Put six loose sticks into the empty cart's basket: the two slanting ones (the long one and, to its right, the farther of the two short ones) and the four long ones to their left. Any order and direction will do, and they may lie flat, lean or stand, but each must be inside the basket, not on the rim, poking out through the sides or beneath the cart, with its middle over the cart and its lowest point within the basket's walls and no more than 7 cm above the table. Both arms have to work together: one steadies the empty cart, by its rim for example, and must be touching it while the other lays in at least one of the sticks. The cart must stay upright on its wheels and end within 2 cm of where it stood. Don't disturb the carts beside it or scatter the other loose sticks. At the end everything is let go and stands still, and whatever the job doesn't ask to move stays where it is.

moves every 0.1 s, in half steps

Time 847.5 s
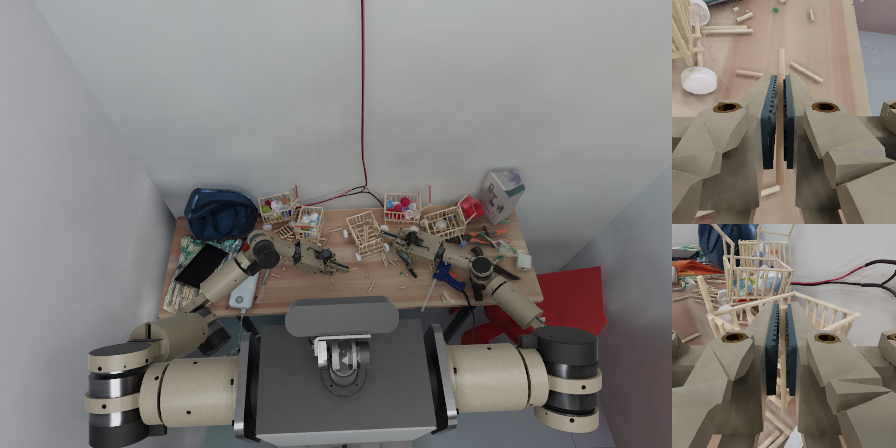C559 R530786416416524548548493587003e632769323 L503797390576564503512491401003e402760339

L513464525492486492500
L513464525492486492500
L513464525494486492500
L513466525494486492500
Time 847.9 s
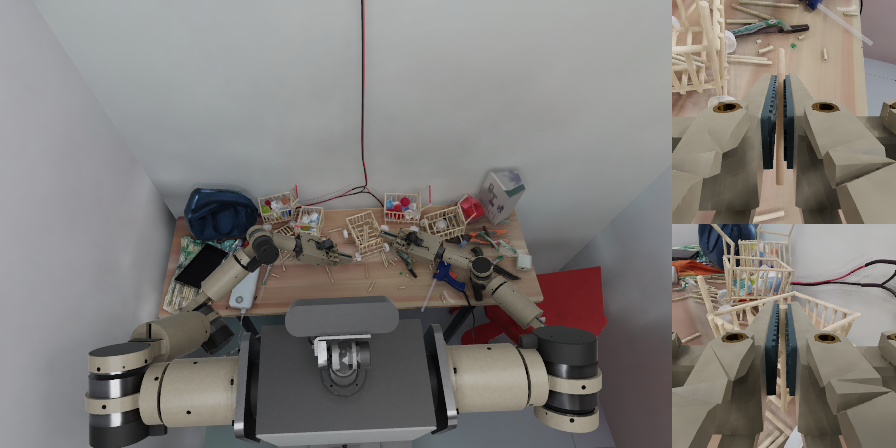C559 R530786416416524548548493587003e632769323 L505790395579560508521485403003e404759340

L513468525492484490500e498492506
L515466525492484490500e498494506
L513470527492484492500
L515470529492480490500
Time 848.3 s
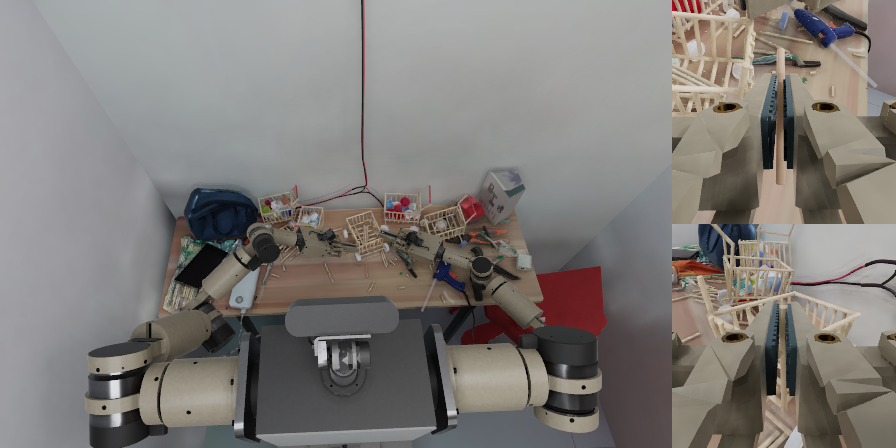C559 R530786416416524548548493587003e632769323 L508782401582554516533477409003e405758340

L515470529492480490500
L517474531490478490500e508500498
L516474537489474487500e510500498
L513484531490476492500
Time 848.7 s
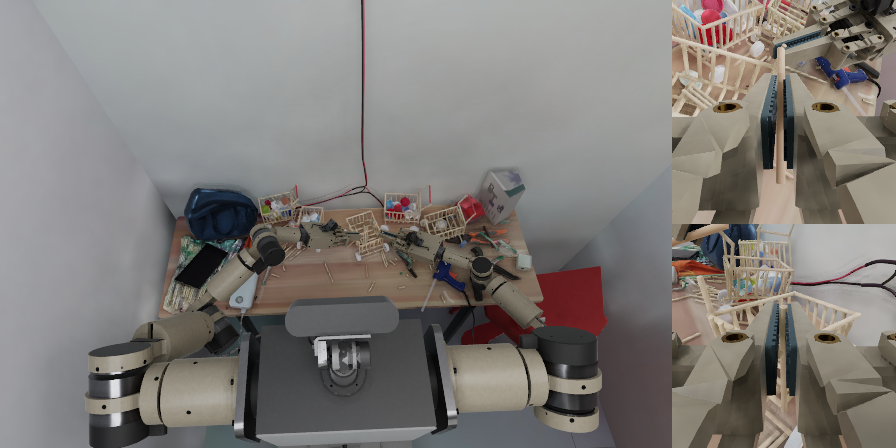C559 R530786416416524548548493587003e632769323 L512776409583549527547467418003e408758339

L513492525490478494500
L513492523490480492500
L507494514494488496500e494496506
L507500514492484498500e494494508
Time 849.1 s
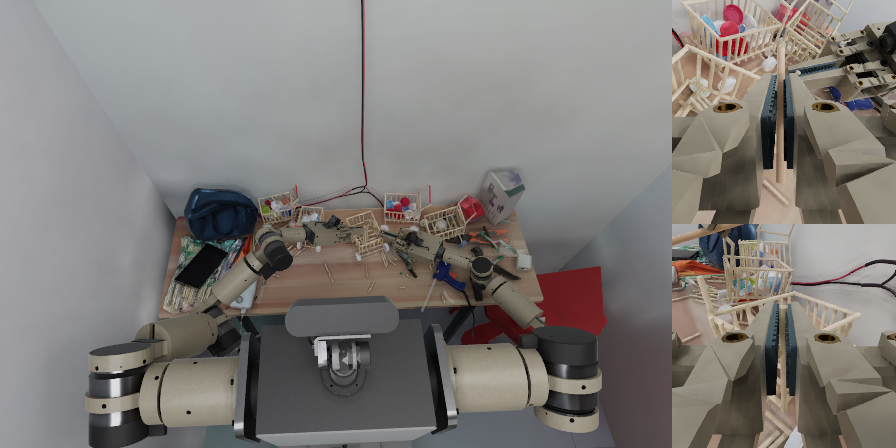C559 R530786416416524548548493587003e632769323 L514775413580548536556460427003e411759338

L507504524488478495500
L509502520490480496500
L507506518488480495500
L509512520484476495500e516496499
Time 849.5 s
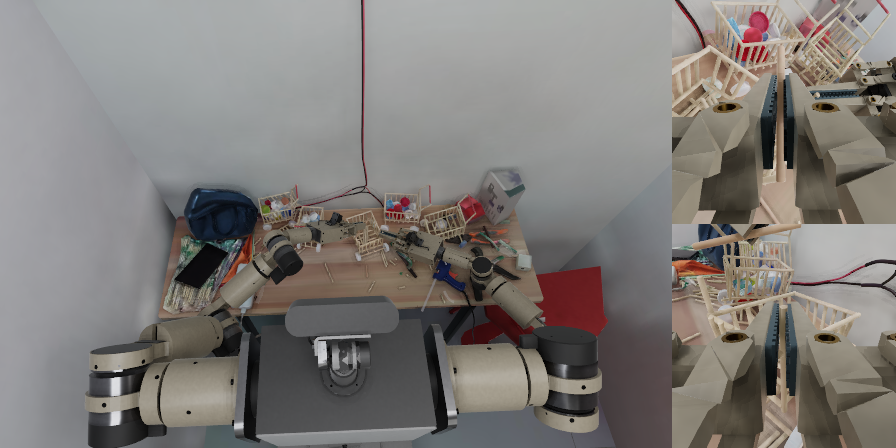C559 R530786416416524548548493587003e632769323 L515776418575549544565452442003e416759336

L507510516488480497500e502490508
L505512516490482500500
L505518518484478497500
L505514512486482497500
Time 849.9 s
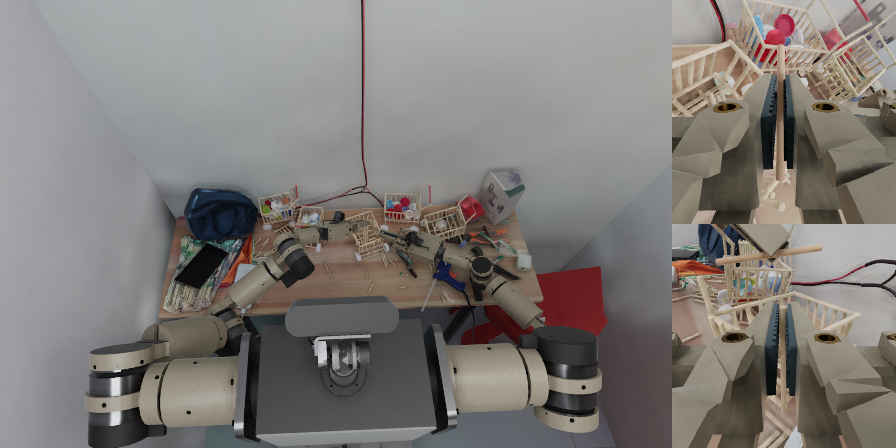C559 R530786416416524548548493587003e632769323 L516779422569553550573446458003e420757336

L506514510486482497500e505486512
L505520512484478497500e503482516
L501518512488484499500
L504518508486484499500
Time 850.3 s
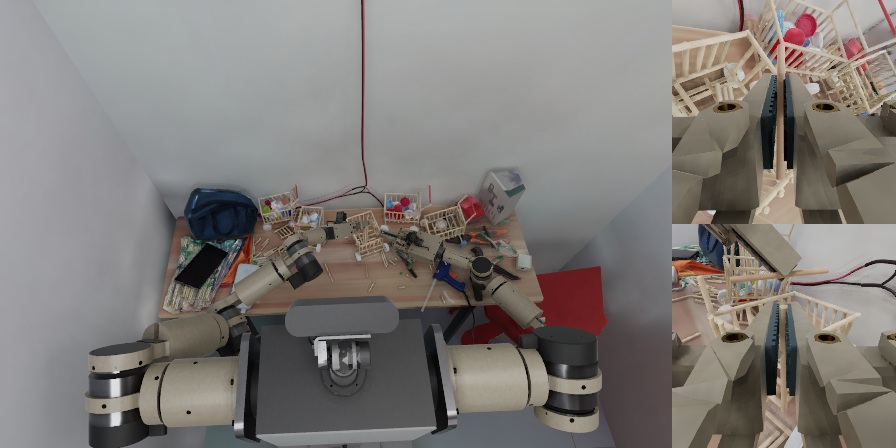C559 R530786416416524548548493587003e632769323 L517784424562557554577441475003e423754338

L502524510482478497500
L504520508484482497500e507478516
L504520506484484497500e499472524
L498524510484482499500
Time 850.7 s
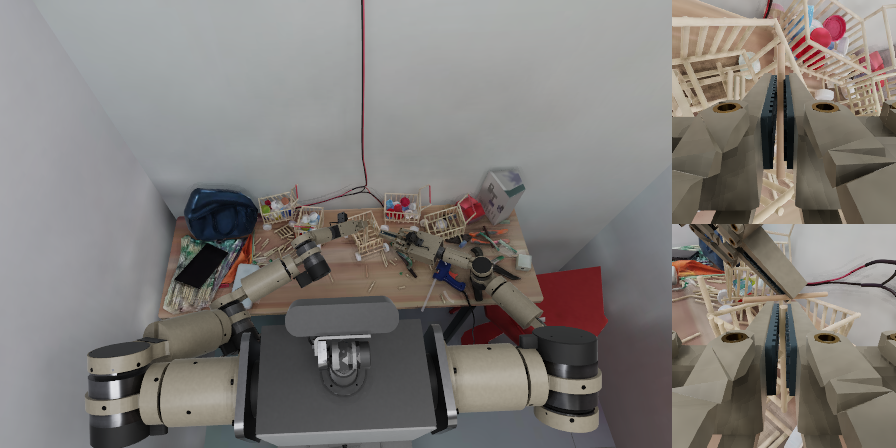C559 R530786416416524548548493587003e632769323 L517788426556562554578438491003e426750340

L502522506484484497500
L502522504488488497500
L500524504492492500500
L500516502496496500500
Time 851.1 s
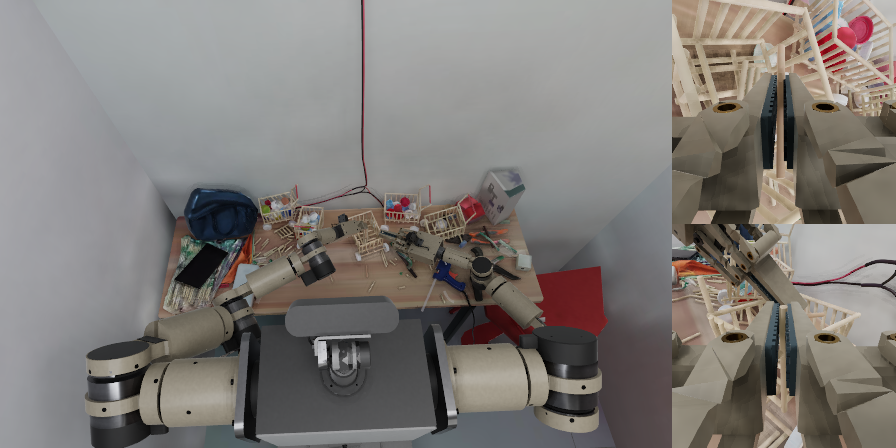C559 R530786416416524548548493587003e632769323 L517794427552567553577436505003e429746341

L500514502
L502518500
L500512500500500500514
L500504500500500500507
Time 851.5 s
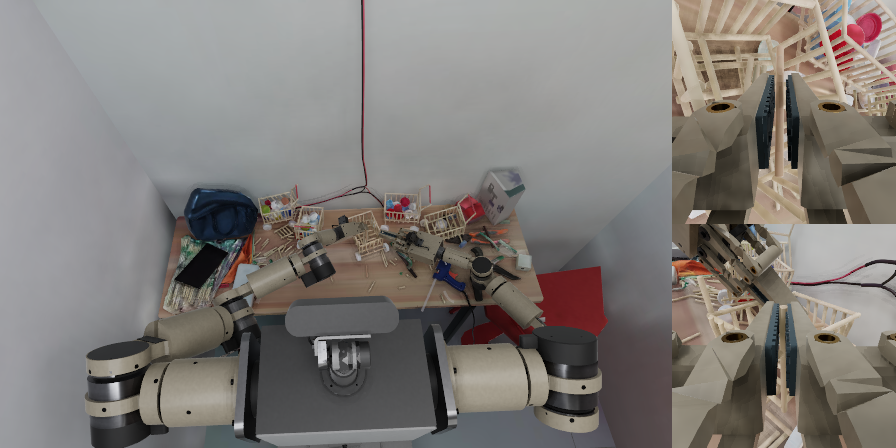C559 R530786416416524548548493587003e632769323 L518796427552567553577436505006e429746341

hold
hold
hold
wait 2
L490482490502500502500
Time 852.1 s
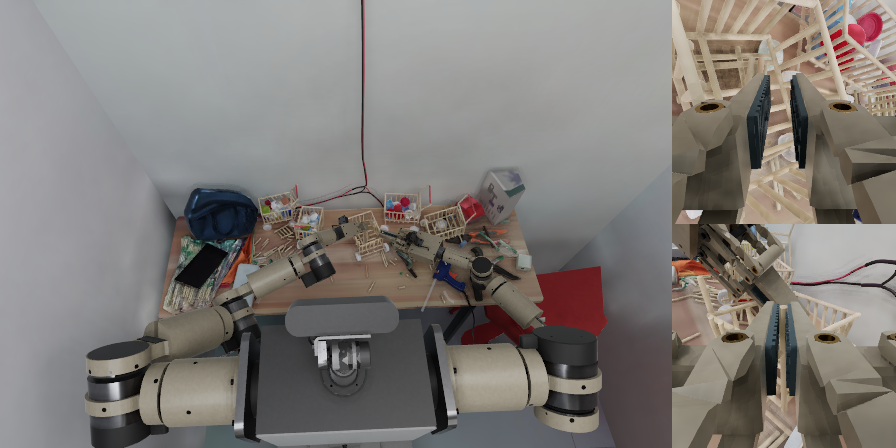C559 R530786416416524548548493587003e632769323 L517795427551567554577437505011e428747341

L483466479504502504500
L480456463506506506507e466524500
L476446451508510510507e468524499
L479444441509510512505
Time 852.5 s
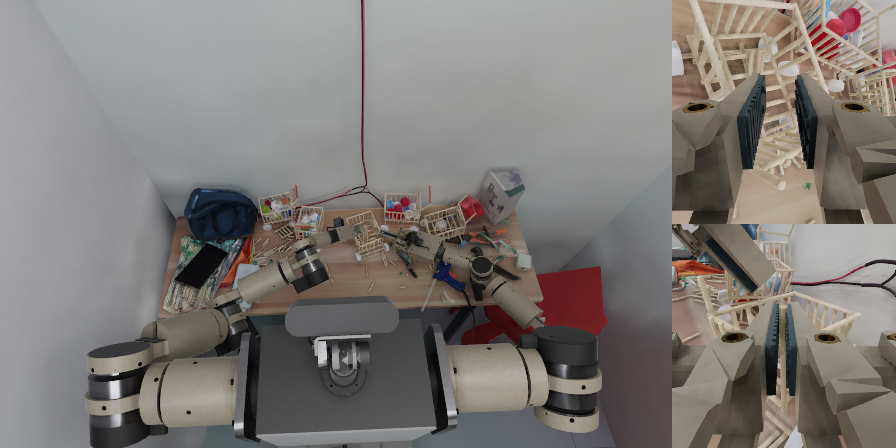C559 R530786416416524548548493587003e632769323 L513785418550568554581442498017e423752340

L483442433512510511500
L485444429512510511500
L485446427509510512500
L487446427509510512500e519514479
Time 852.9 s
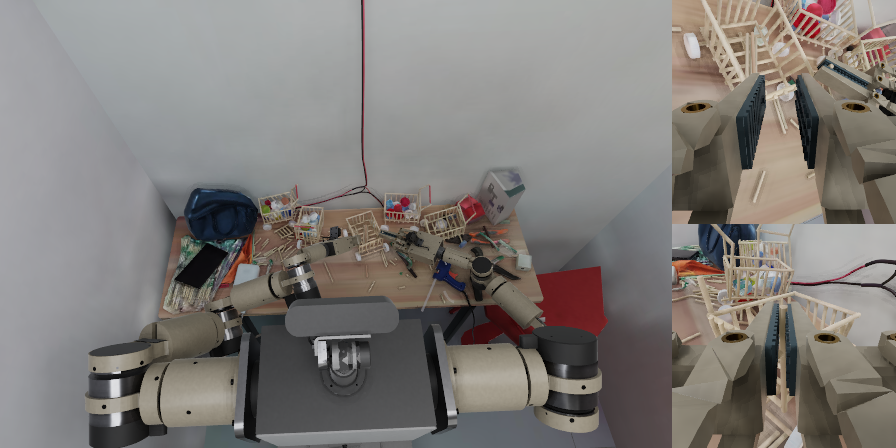C559 R530786416416524548548493587003e632769323 L509773402547568556586450488017e422755339

L489446427512510511500e550528448
L498470456506506504500
L503494486
hold
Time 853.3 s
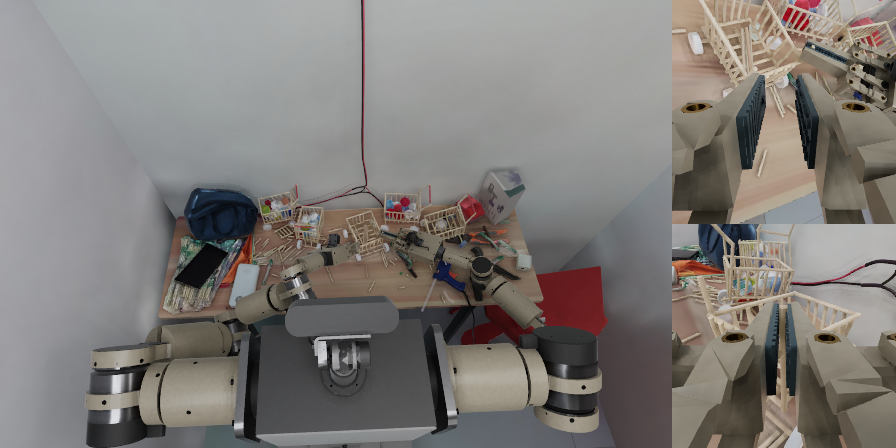C559 R530786416416524548548493587003e632769323 L508768395547567557587454483017e427758332

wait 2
L502512506502502502500e500504496
L507540518508502508500e503516482
L511578529515506519500e506528464
L515608525523512527500e506538450
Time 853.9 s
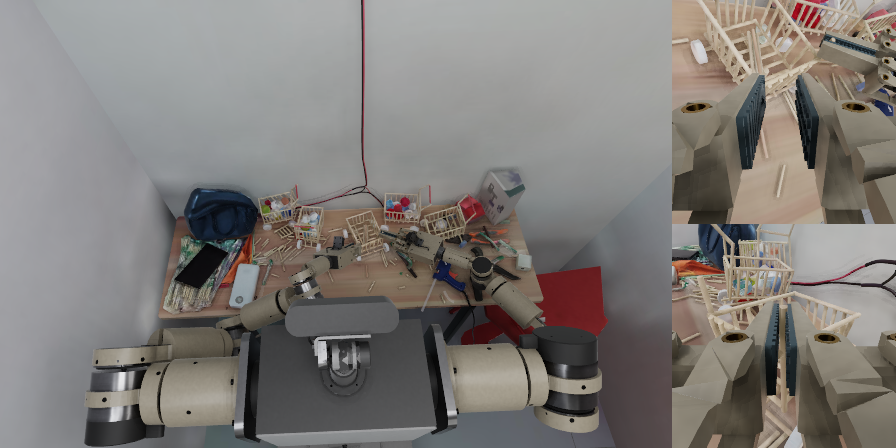C559 R530786416416524548548493587003e632769323 L510779400543566562590465476017e428762327

L520628509527520533500e505542440
L525636487524528537500e505538438
L529628467522532535500e505532440
L528604459517530527500e504524450
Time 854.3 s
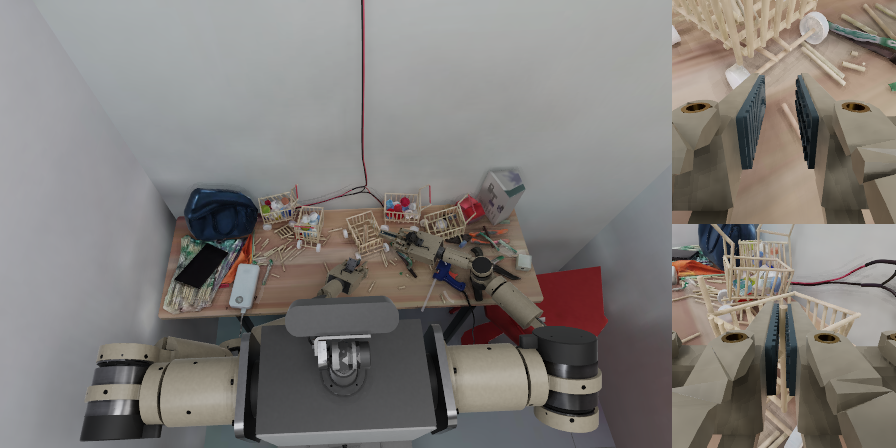C559 R530786416416524548548493587003e632769323 L516805397540564566588494452017e429769315

L517566469509518516500e503514470
L507526486504506506500e502504490
L502504496
hold
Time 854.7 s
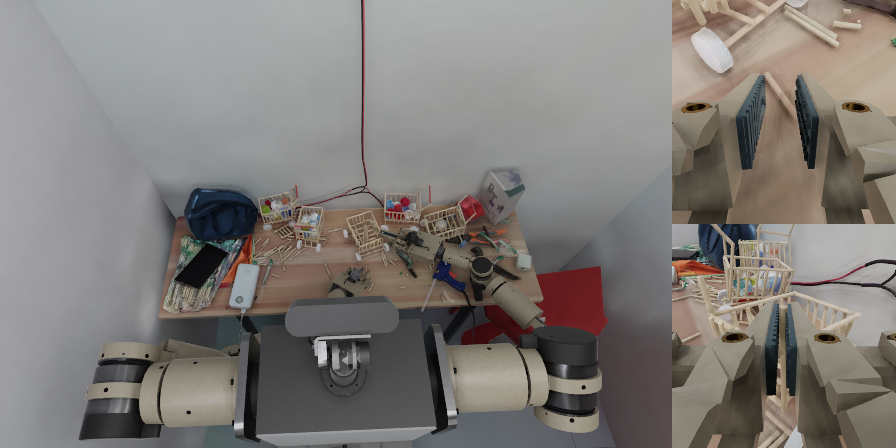C559 R530786416416524548548493587003e632769323 L517811394540564565585500447017e429771312

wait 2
L502502504
L506504510
L505504512
L504502508e517496487
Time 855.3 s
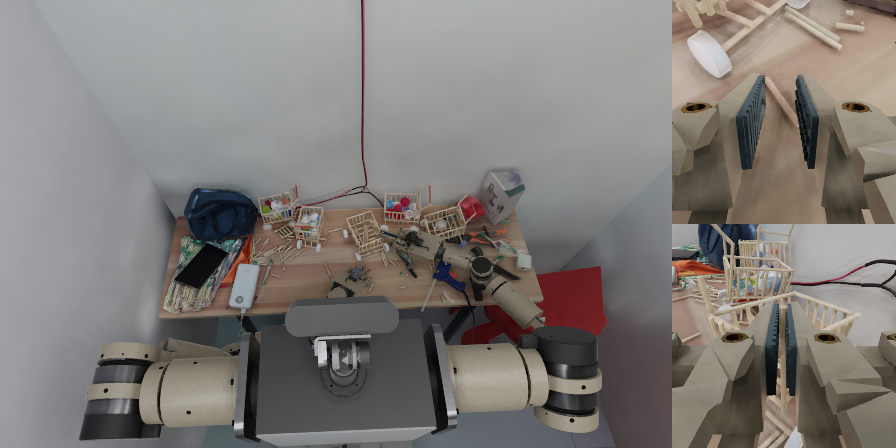C559 R530786416416524548548493587003e632769323 L518812396540564565585500447017e430770313

L504504506e513498489
L504506504
L504502506
L504504506
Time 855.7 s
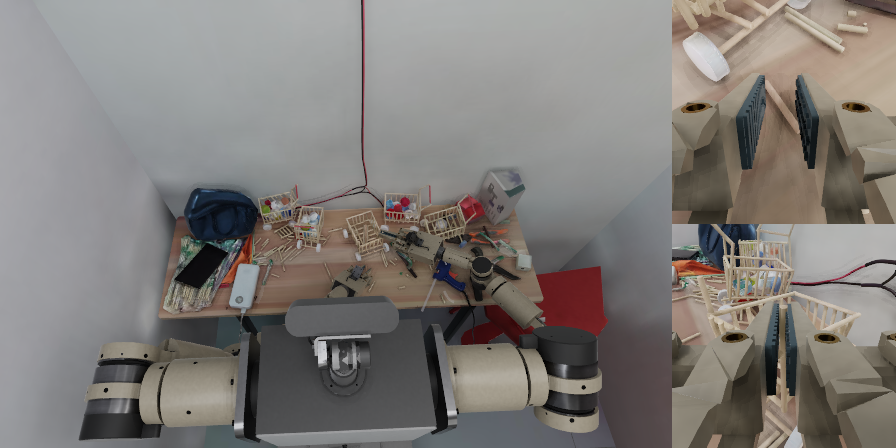C559 R530786416416524548548493587003e632769323 L519813397540564565585500448017e432769313

L502504506
hold
L502502502
L502504502
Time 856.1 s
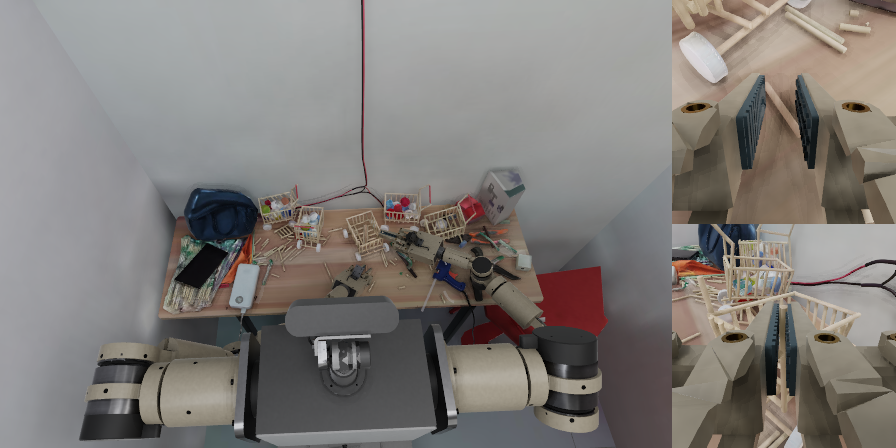C559 R530786416416524548548493587003e632769323 L519814397540564565585500447017e432769314

L502504504
L502504504
hold
L500502502
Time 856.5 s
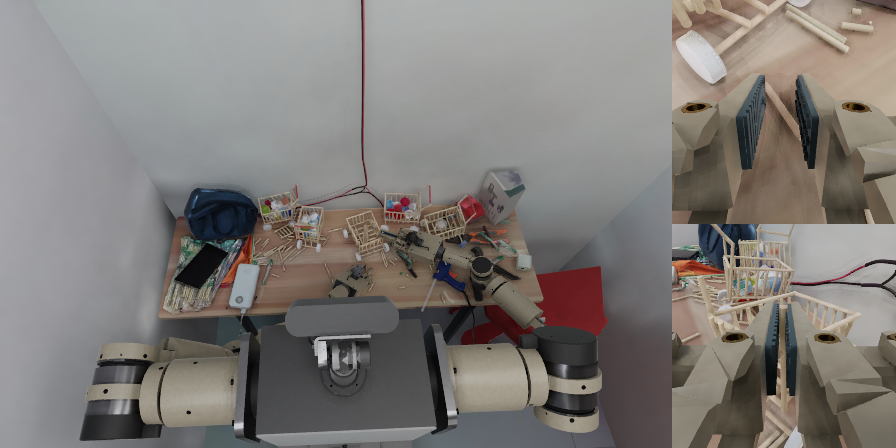C559 R530786416416524548548493587003e632769323 L520814398540564565585500447017e432768315

L502504502
L502504502
hold
L500502502
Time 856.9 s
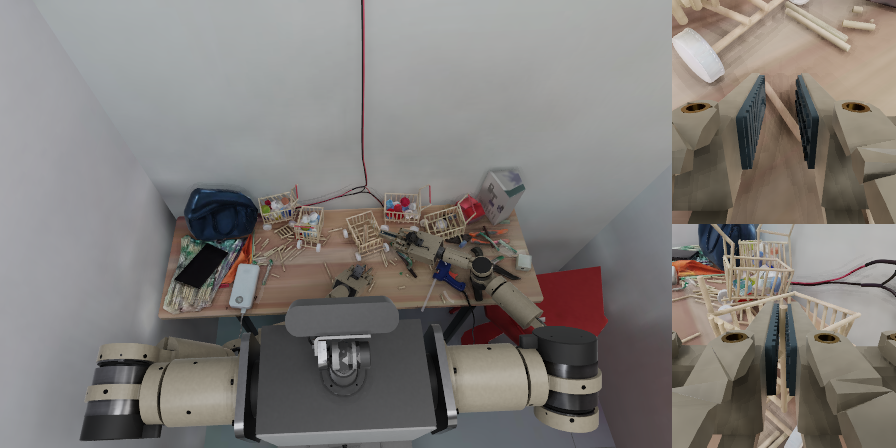C559 R530786416416524548548493587003e632769323 L520815398540564565585500447017e432768315

L500504502
L500504500
L500504500
hold
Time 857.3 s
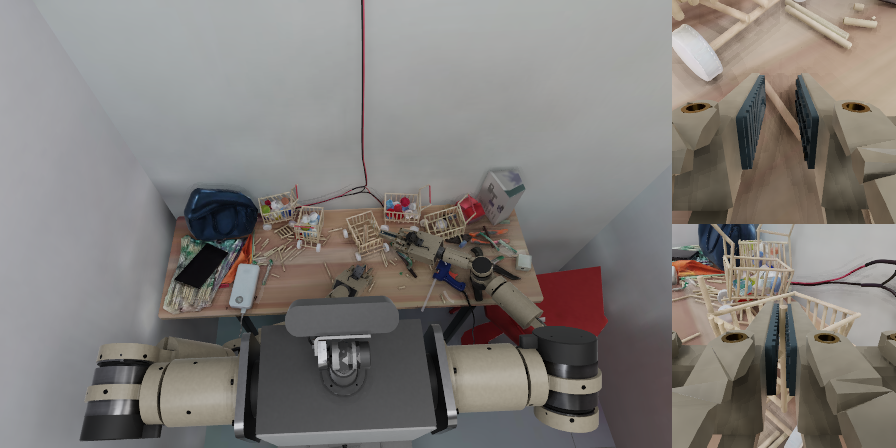C559 R530786416416524548548493587003e632769323 L520816399540564565585500447017e432768315

hold
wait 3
L500500500500500500495
L500500500500500500495
L500500500500500500494
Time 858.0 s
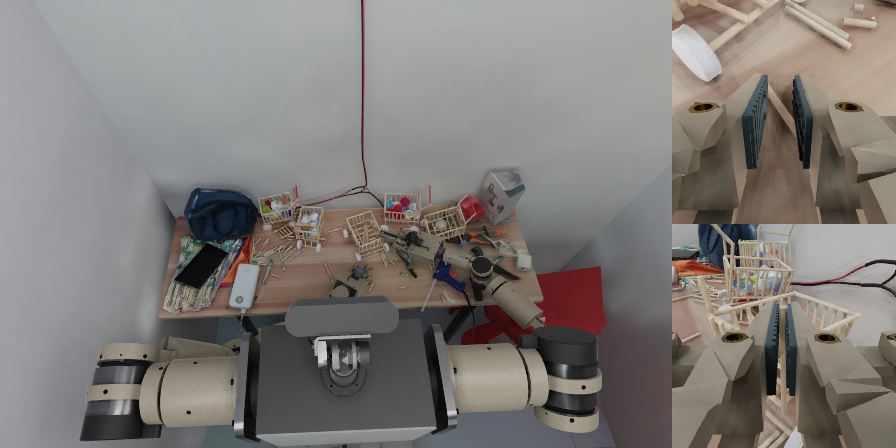C559 R530786416416524548548493587003e632769323 L520816399540564565585500447013e432768315

L500500500500500500495
L500500500500500500495
L500500500500500500495
L500500500500500500495
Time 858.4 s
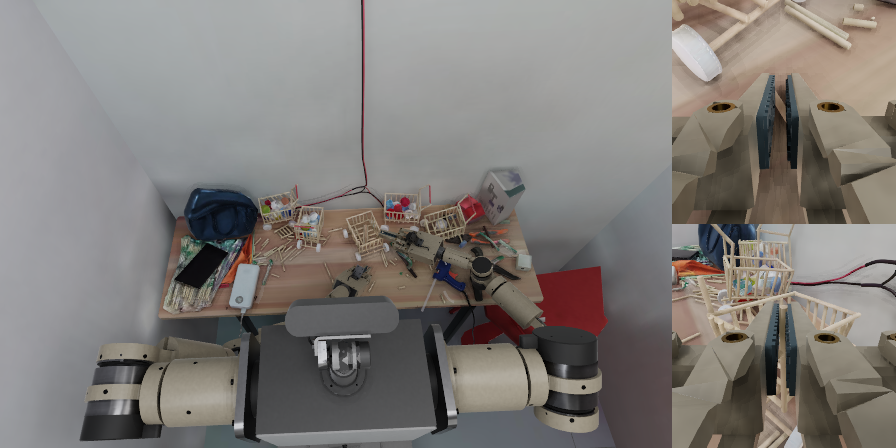C559 R530786416416524548548493587003e632769323 L520816399540564565585500447005e431768315

L500500500500500500495
L500500500500500500495
L500500500500500500496
hold
L490500496498514502507
L482498489498528502500
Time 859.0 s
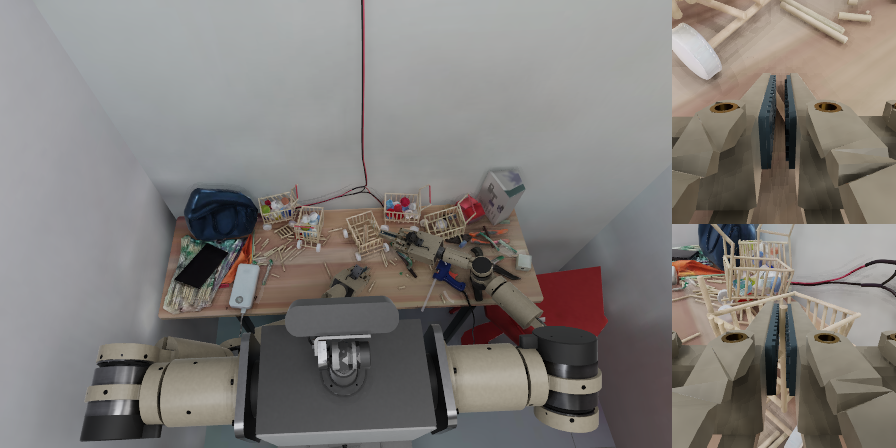C559 R530786416416524548548493587003e632769323 L519816398545565561581500441005e428769316

L478498489498532502500
L478500489498534502500e452516510
L476498491498534502500e458510508
L478500489498532502500
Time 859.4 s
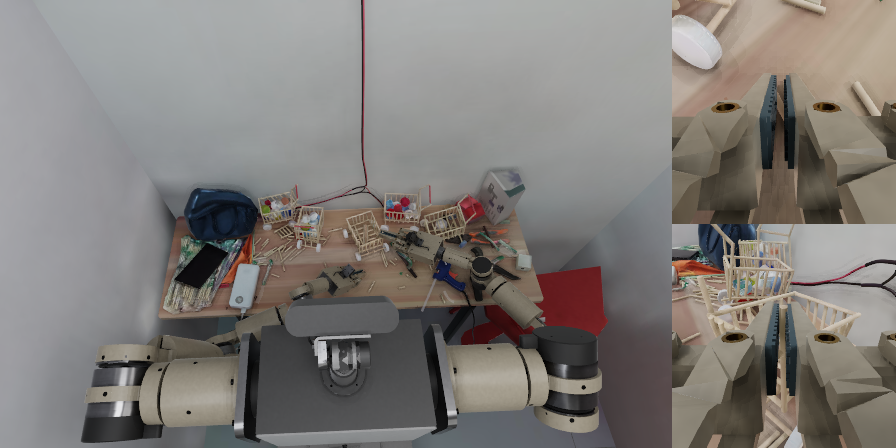C559 R530786416416524548548493587003e632769323 L515815395557567548565499424004e418772319

L478500491500532504500
L476502491500534504500
L476500491500534504500e467490527
L474500491500532504500e479490519
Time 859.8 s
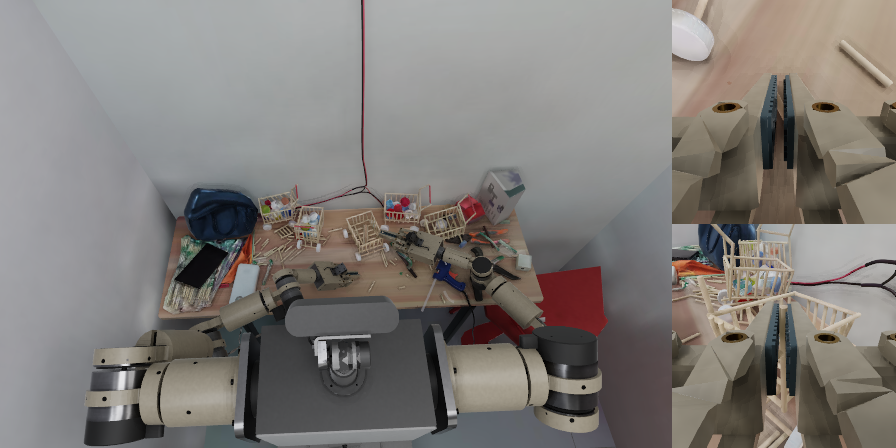C559 R530786416416524548548493587003e632769323 L510815392566569530540500409003e407769329

L481500487498532502500
L478500491498532504500
L476500493500532504500e491476530
L476500491500532504500e501480520
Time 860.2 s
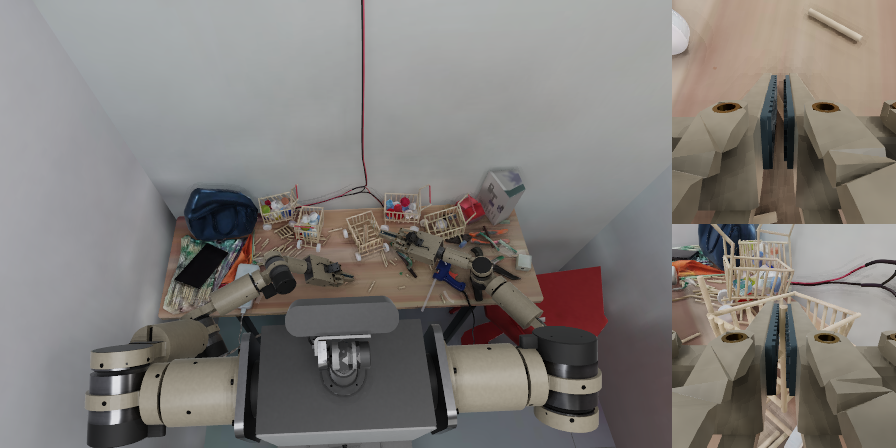C559 R530786416416524548548493587003e632769323 L506815389570570511516500401004e403763336

L481498487500532502500
L478498489500534502500
L478500491500532504500
L480500493502530504500e519464527
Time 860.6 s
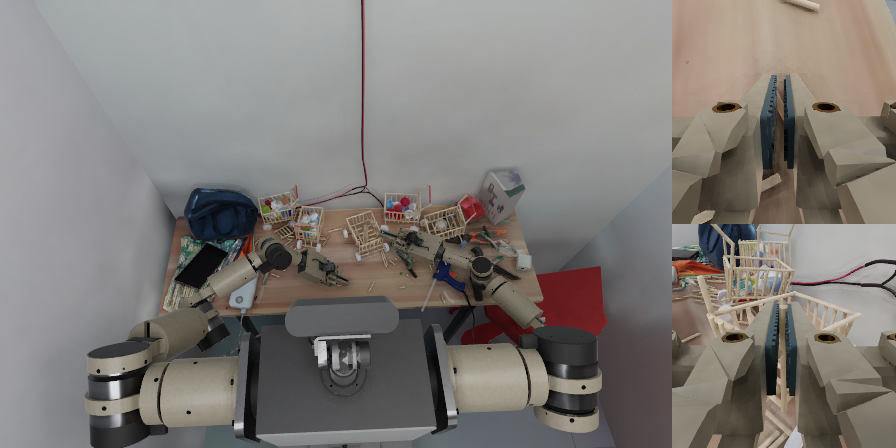C559 R530786416416524548548493587003e632769323 L502815386569572494491500400004e404755343

L488498495500518502500e515480513
L488498495500516502500
L486500491502524502500
L488500493500520502500
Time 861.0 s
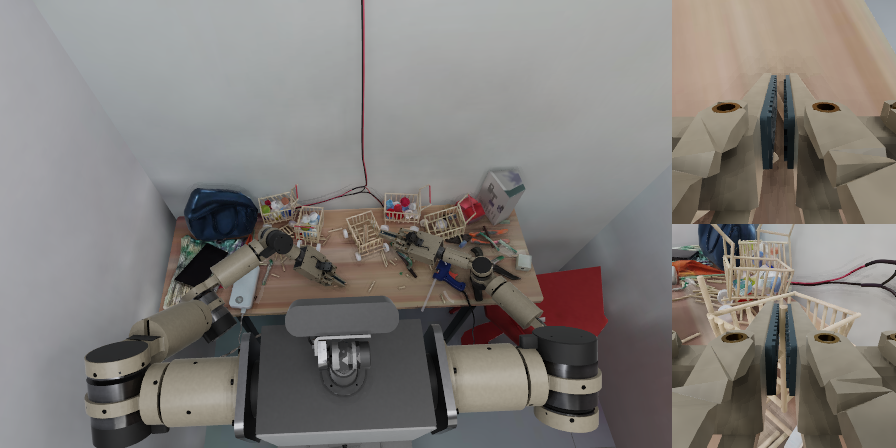C559 R530786416416524548548493587003e632769323 L499815384566573483476500403004e408749347

L488500493500518502500
L488500493502518502500
L490498496500516502500
L490500496500516502500e531446519
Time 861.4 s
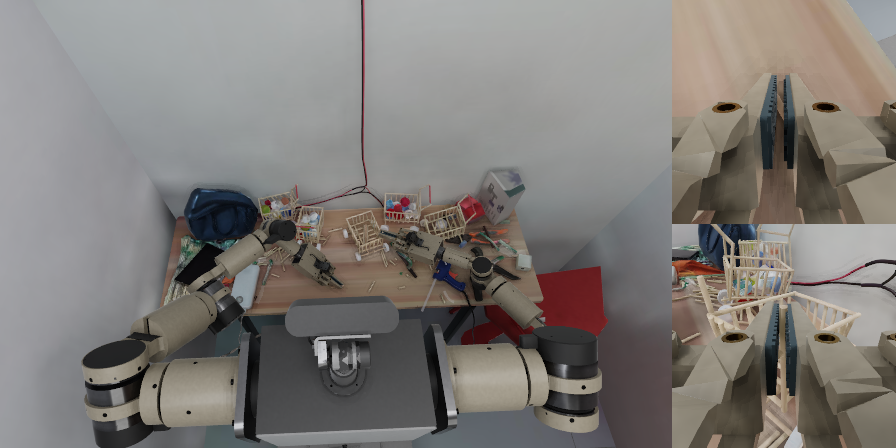C559 R530786416416524548548493587003e632769323 L497815383563574475463500407004e413741350

L494500498500508502500
L498500500500502500514
L500500500500500500514
L500500500500500500511
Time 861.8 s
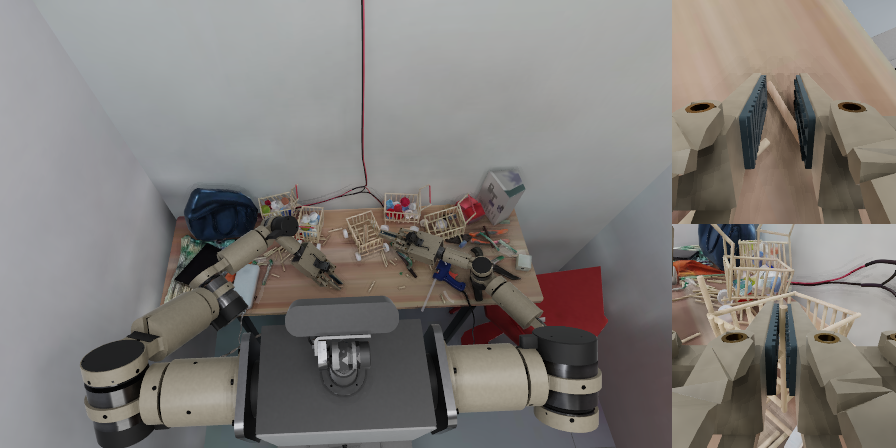C559 R530786416416524548548493587003e632769323 L496815383562574473461500408016e416737352

hold
hold
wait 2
L500490500
L500482500
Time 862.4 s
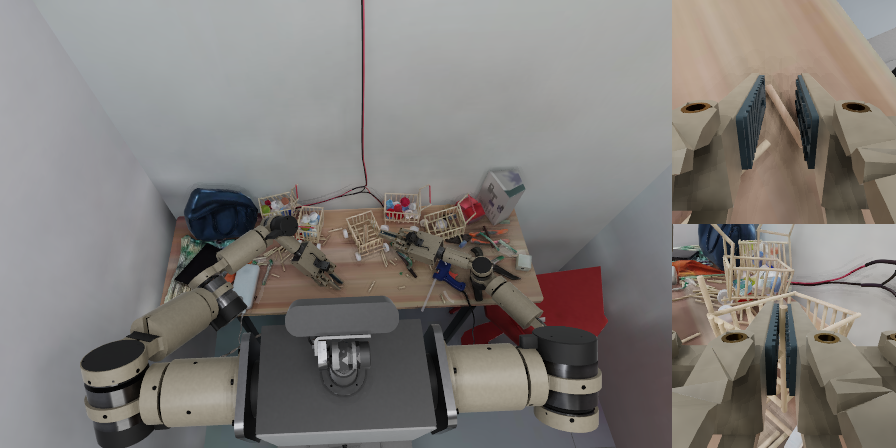C559 R530786416416524548548493587003e632769323 L496814383562574473461500408017e414738351

L496490500503490512500
L494496500505480524500
L494500496505482524500e480520495
L498498500505482524500
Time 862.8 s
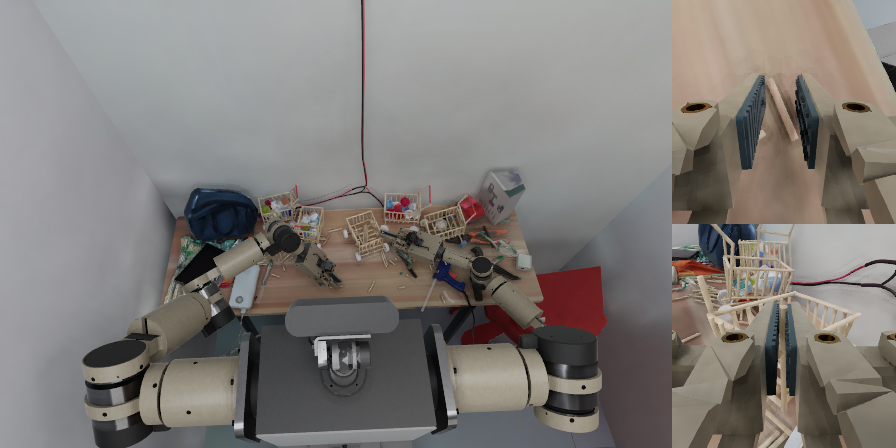C559 R530786416416524548548493587003e632769323 L495813383552584483474497404017e410743350

L500498500505480526500
L500498500507480526500
L502498500507480524500e543510482
L502498500505480524500e555512476
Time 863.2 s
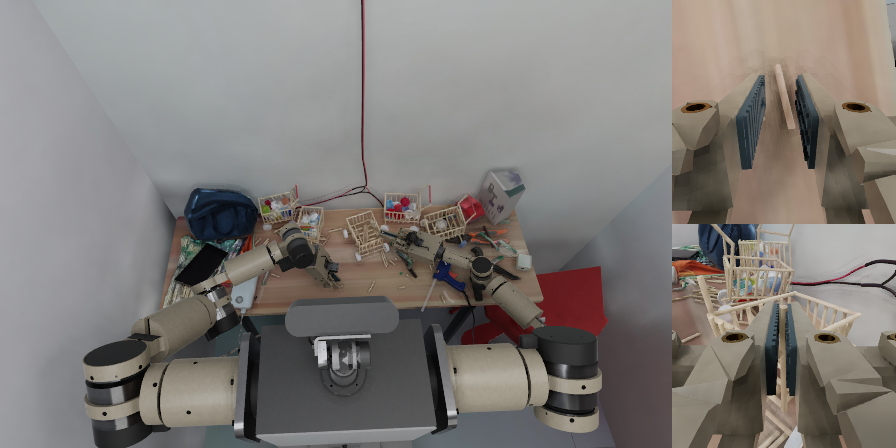C559 R530786416416524548548493587003e632769323 L494812384537593494487498401017e414743349

L508498496503480522500
L506498498503484520500
L504498500503488516500
L502498500502494508500e525502487
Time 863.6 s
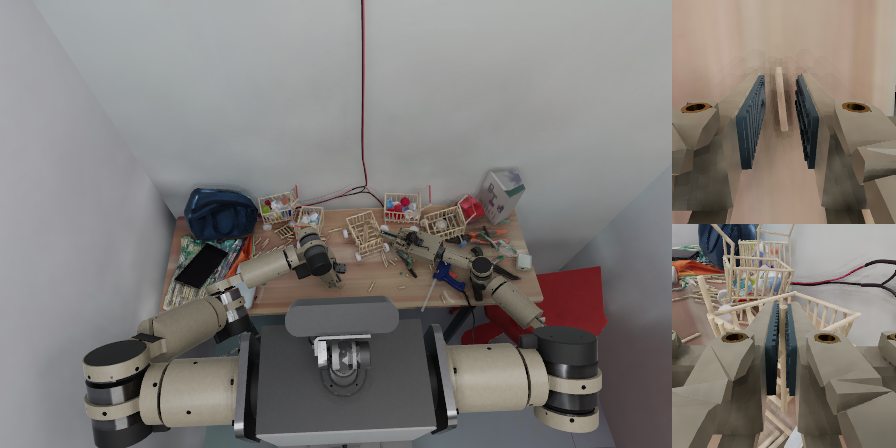C559 R530786416416524548548493587003e632769323 L496812383523597500501500400017e424740347

Le510510490
hold
hold
hold
L502506500500494500500
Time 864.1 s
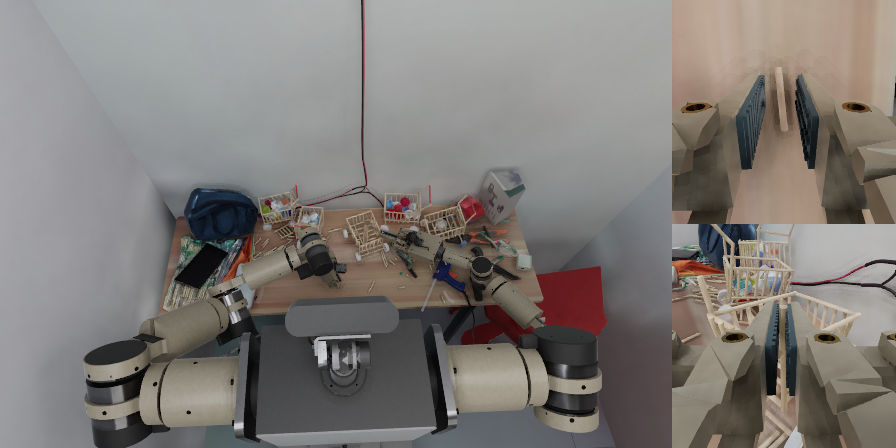C559 R530786416416524548548493587003e632769323 L496812383523597500502500400017e426741346

L504510502500490500500
L504510500500492502500
L502506500500494502500
L502506500e509512488
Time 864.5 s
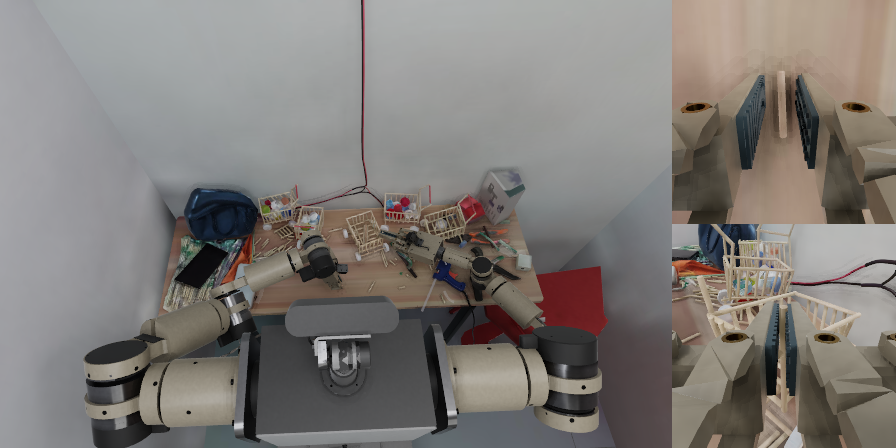C559 R530786416416524548548493587003e632769323 L496814384522598501507500400017e427742345

L502508500500496500500e509514486
L502508496
L500506498500496500500
L500506500
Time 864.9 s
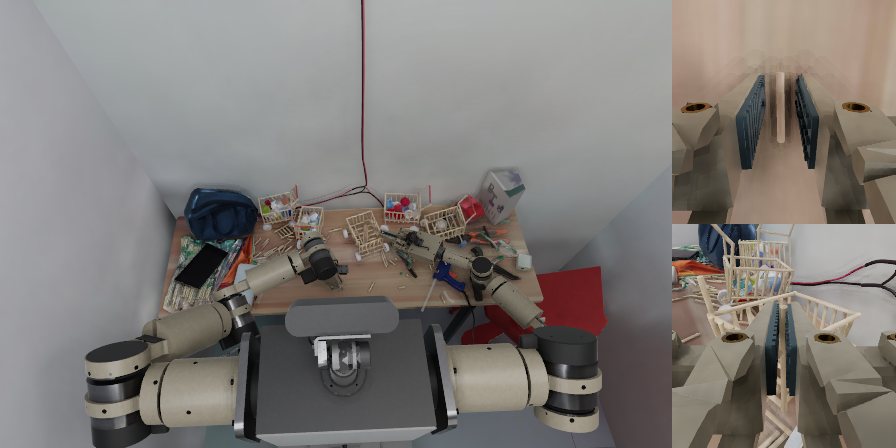C559 R530786416416524548548493587003e632769323 L497815383522598502510500400017e428744343

L500504500
L500504500500500500495
L500504500500500500495
L500504500500500500494
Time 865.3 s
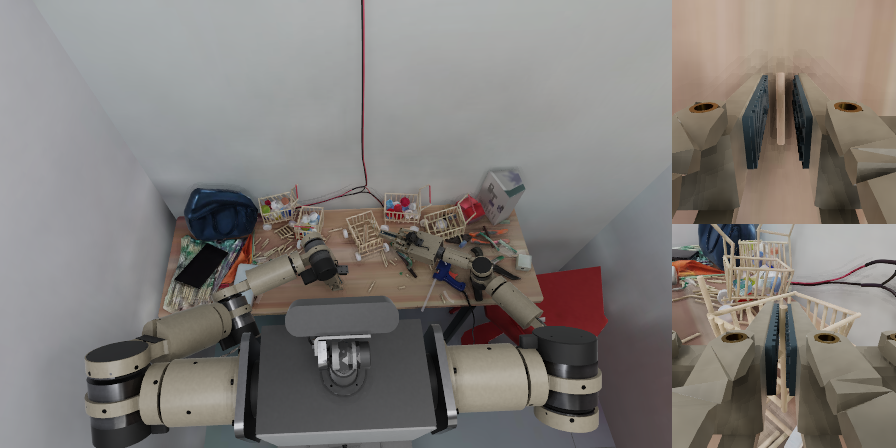C559 R530786416416524548548493587003e632769323 L497816383522598502510500401013e428744343

L500504500
L500504500
L500502500500500500495
L500500500500500500495
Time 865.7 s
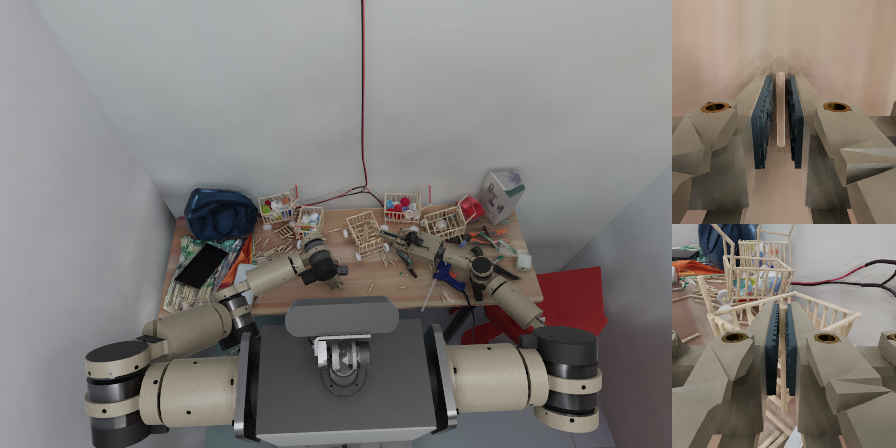C559 R530786416416524548548493587003e632769323 L497817383522598502510500401006e428744343

L500500500500500500495
hold
hold
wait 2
L500500502500512500507
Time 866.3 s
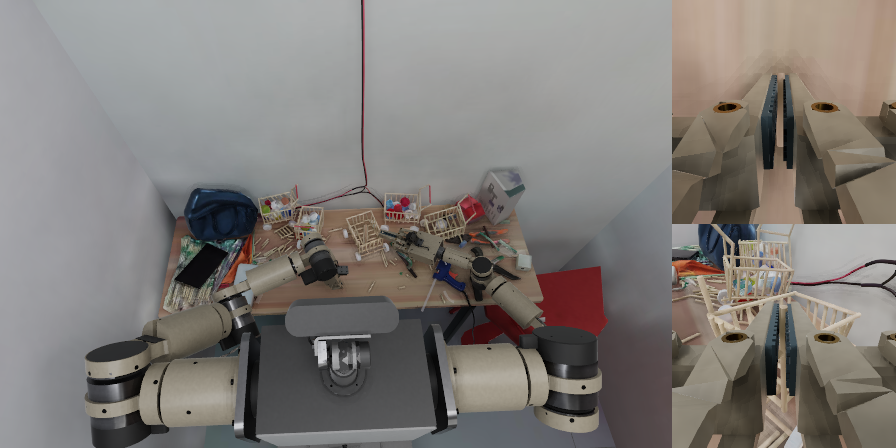C559 R530786416416524548548493587003e632769323 L497817383522598502508500400003e428743343

L502498502500526502500
L500498502500520502500
L500498504500522500500
L502500504500530500500
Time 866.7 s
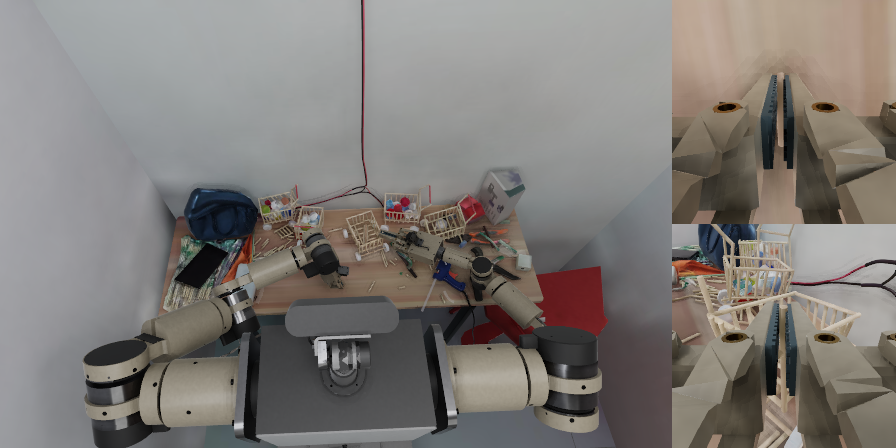C559 R530786416416524548548493587003e632769323 L497817383522598497489499401003e429738346

L500498506502518500500
L498500506502504500514
L502504500500500500506
hold
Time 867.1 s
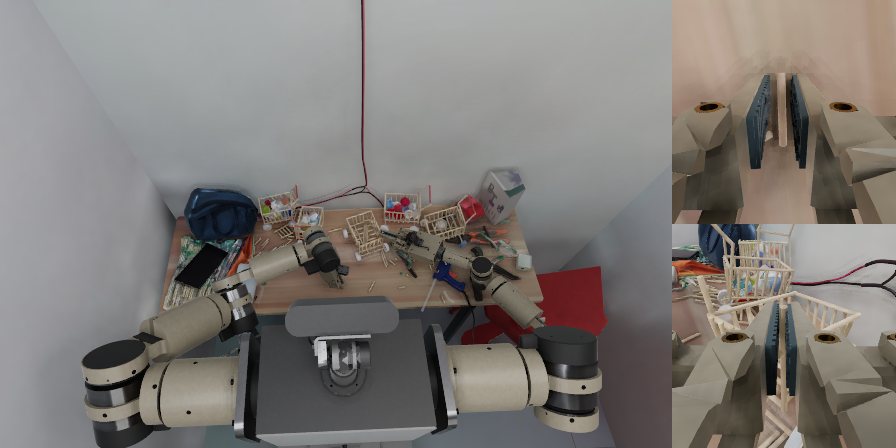C559 R530786416416524548548493587003e632769323 L497817385521598497484500401011e430734347

hold
L500500500
hold
L496492500
L492482500
L488480501
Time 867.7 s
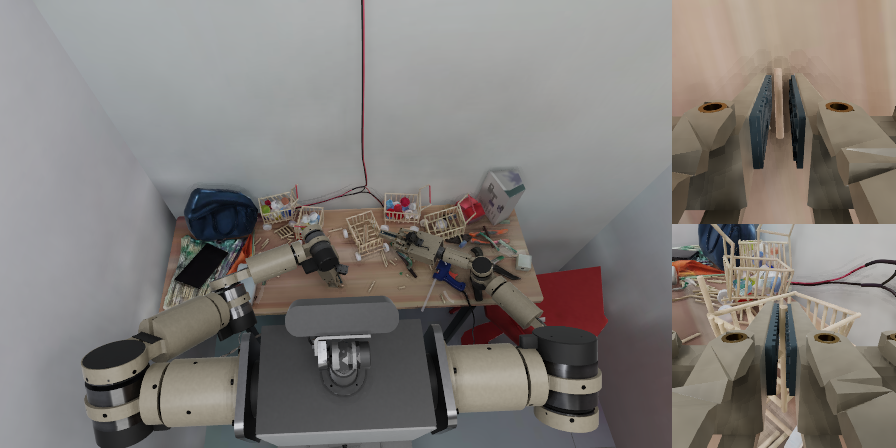C559 R530786416416524548548493587003e632769323 L496815384521598497484500401010e428735348

L492490502
hold
L502502500
hold
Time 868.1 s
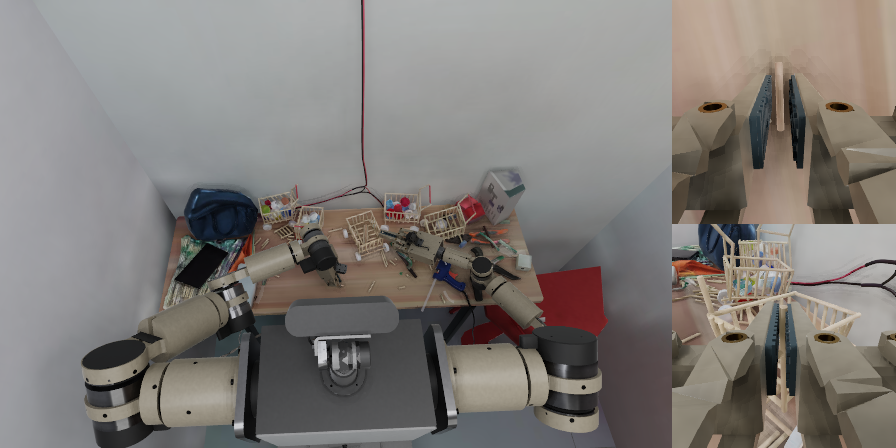C559 R530786416416524548548493587003e632769323 L496814384521598497484500401010e427735348

L502502500
L502504500e513514487
L502504500e515516485
L506504496
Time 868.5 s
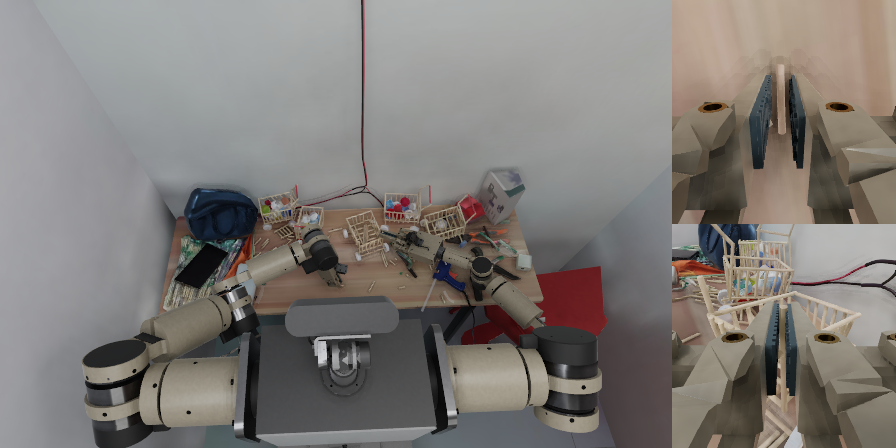C559 R530786416416524548548493587003e632769323 L496815385521598497484500401010e429737347

L504504498
L502504500
L502504500
hold
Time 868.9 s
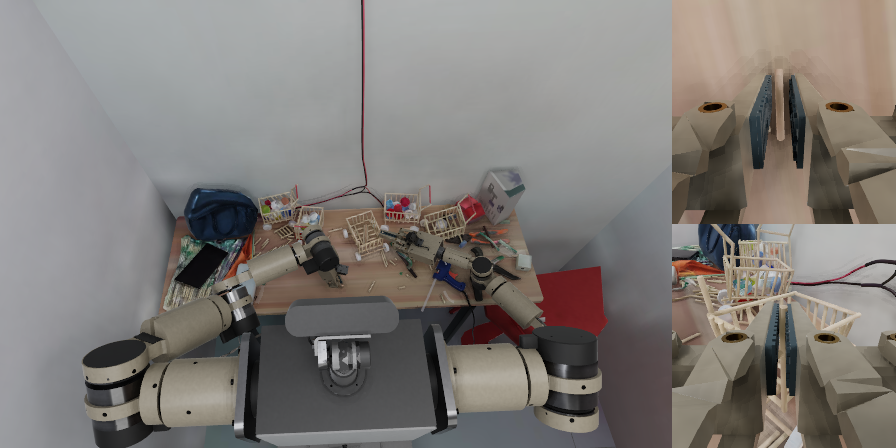C559 R530786416416524548548493587003e632769323 L496816384521598497484500401010e429736347

hold
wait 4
L500500500500500500495
L500500500500500500495
L500500500500500500495
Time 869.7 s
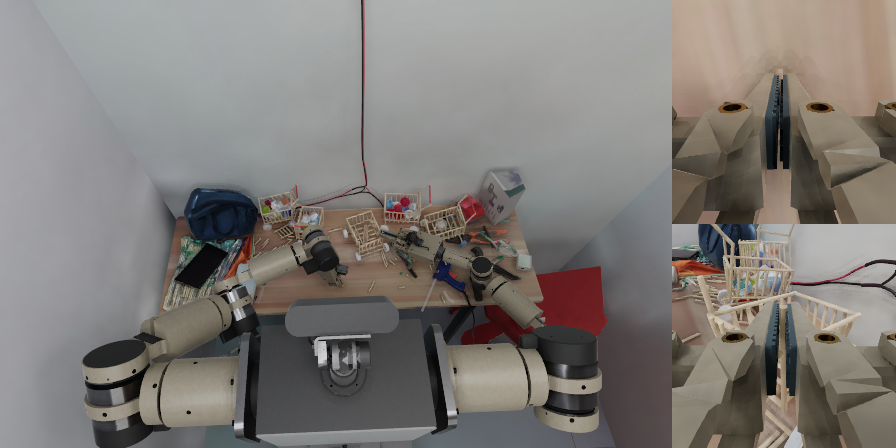C559 R530786416416524548548493587003e632769323 L496816384521598497484500401001e429736347

hold
hold
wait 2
L502502500497502486500
L504504500495502470500
